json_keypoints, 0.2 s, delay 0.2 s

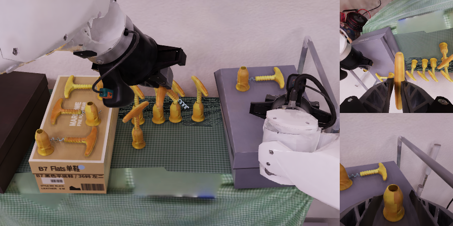R 637 -214 153, 87 -26 -41, -26 -96 5, 45. L 522 37 299, 38 -41 -83, 29 90 -32, 13. Camera 14 5 728, 71 3 -70, 3 -100 -2
{"right": {"points": [532.5, -183.0, 202.7, 645.8, -183.2, 151.6, 628.8, -245.5, 155.0]}, "left": {"points": [475.9, 86.8, 398.4, 526.5, 52.1, 294.0, 517.2, 22.7, 304.3]}}

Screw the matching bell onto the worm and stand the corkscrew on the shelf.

{"right": {"points": [540.0, -185.4, 199.2, 653.4, -185.5, 148.1, 635.9, -248.7, 151.7]}, "left": {"points": [476.1, 87.0, 398.4, 524.7, 46.6, 296.0, 519.0, 28.5, 302.3]}}
